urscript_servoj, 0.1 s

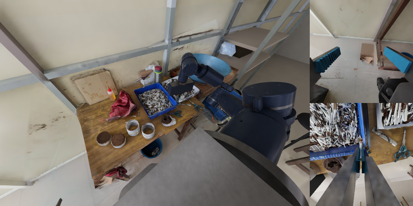R joints 146 -48 48 103 69 -117 -115, 425 -494 113, 0 0 -100, -34 -94 0, 3. L joints -49 -92 104 -120 24 36 -19, 414 424 -108, 72 -1 -69, 0 -100 1, 92. Torso joints 557. Base. Head -38 50. Camera 139 -50 656, 51 -41 -76, -62 -78 1
servoj([2.5441, -0.8380, 0.8417, 1.8039, 1.1978, -2.0407, -2.0044]) # right
rq_move(247) # right
servoj([-0.8633, -1.6119, 1.8192, -2.0909, 0.4230, 0.6237, -0.3328]) # left
rq_move(1) # left
set_torso([0.557])
set_base([0.000, 0.000, 0.0000])
set_head([-0.6629, 0.8706])

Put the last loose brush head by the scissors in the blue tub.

servoj([2.5406, -0.8522, 0.8263, 1.7826, 1.1785, -2.0222, -2.0121]) # right
rq_move(255) # right
set_base([0.000, 0.000, 0.0003])
